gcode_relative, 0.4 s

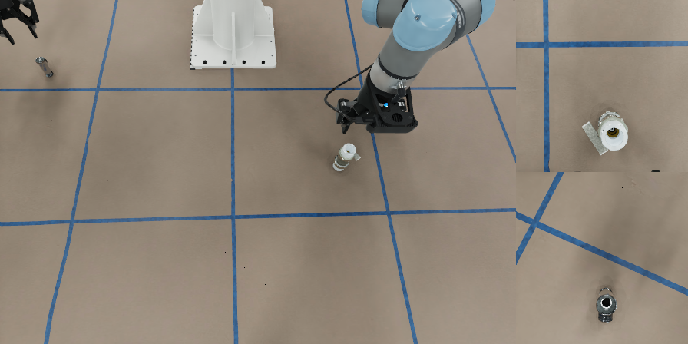R 114 -564 115, 9 0 -100, 40 -92 4, 55. L 446 287 164, 0 0 -100, -2 -100 0, 62. Camera 841 5 812, -41 6 -91, 5 100 5

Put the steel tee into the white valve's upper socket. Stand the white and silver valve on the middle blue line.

T1 G91 G1 X8.1 Y6.6 Z-8.9 A-0.1 B0.0 C-0.1 S55.5
T2 G91 G1 X7.1 Y-1.2 Z-11.1 A0.0 B0.0 C0.0 S62.0
